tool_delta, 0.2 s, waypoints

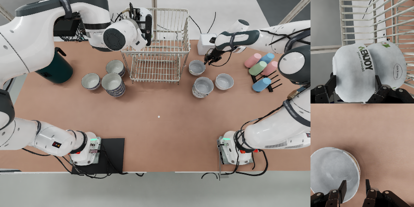R 426 835 675, -20 98 -1, 98 20 2, 39. L -92 464 649, 14 48 87, -9 88 -47, 73. Camera 936, -1 93 36, 100 2 0

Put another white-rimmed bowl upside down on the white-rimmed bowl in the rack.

R504502523500500500501 L502514508502500498460
